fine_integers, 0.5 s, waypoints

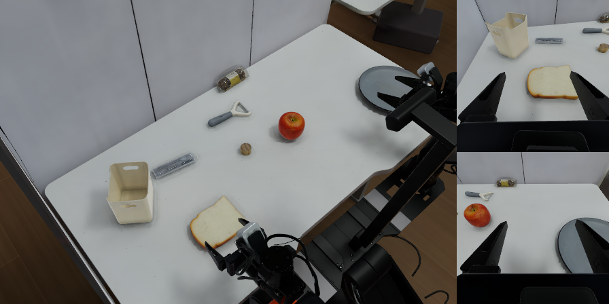R 196 -312 164, 98 8 -19, 8 -100 -2, 94. L 158 328 134, 98 -2 -21, -3 -100 -5, 94. Camera -172 601 978, 47 -40 -79, -65 -76 0
19580,-31232,16439,-23668,-738,-19575,9420,15848,32812,13413,-24284,921,-19597,9420

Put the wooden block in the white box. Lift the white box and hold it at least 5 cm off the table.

25509,-27837,17348,-24457,-1719,-17313,9420,18963,32510,14600,-25179,2150,-17869,9420
